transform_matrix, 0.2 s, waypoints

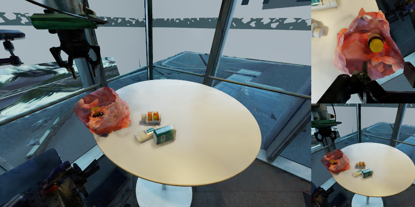R 387 148 267, 0 -1 -100, -90 44 0, 60. Camera 230 -328 418, 64 56 -53, 66 -75 0
matrix: -0.444 -0.896 0.000 0.387 -0.896 0.444 -0.005 0.148 0.005 -0.002 -1.000 0.267; gripper: 0.060

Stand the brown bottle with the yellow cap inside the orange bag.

done
